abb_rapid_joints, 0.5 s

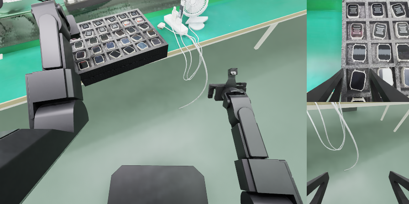R joints -5 9 -1 -87 -1 -1 33, 602 -290 -85, 85 -12 -52, -5 -99 14, 99. L joints 42 -10 8 70 -3 12 -78, 726 372 73, 53 23 -81, 41 -91 1, 44. Torso joints 80. Base. Camera 217 25 428, 50 1 -87, 1 -100 0
T_ROB_R: MoveAbsJ [-4.7,9.5,-1.1,-86.6,-1.0,-1.0,33.4], vmax, fine, tool0;
T_ROB_R: g_MoveTo 99.3;
T_ROB_L: MoveAbsJ [42.5,-10.0,7.8,69.8,-2.5,11.9,-78.2], vmax, fine, tool0;
T_ROB_L: g_MoveTo 43.6;
Set_torso [80.0];
Set_base [0.0,0.0,0.0];

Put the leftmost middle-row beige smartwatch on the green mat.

T_ROB_L: g_MoveTo 44.0;
Set_base [9.0,0.6,-0.6];
